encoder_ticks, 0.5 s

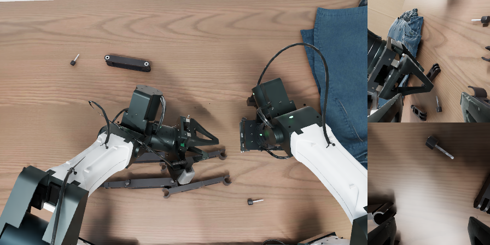R joints 20 86 53 -42 -4 18, 282 -142 79, 21 14 -97, 3 -99 -13, 62. L joints -26 96 45 -4 62 115, 245 -25 132, -12 -92 -38, -39 39 -83, 52. Camera 30 19 907, 34 1 -94, -2 -100 -2
2271,3032,2652,1566,2005,2252,62,1754,3136,2560,2001,2757,3362,52

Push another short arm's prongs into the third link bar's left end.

2236,3020,2623,1554,2095,2382,62,1749,3140,2561,1996,2762,3362,52
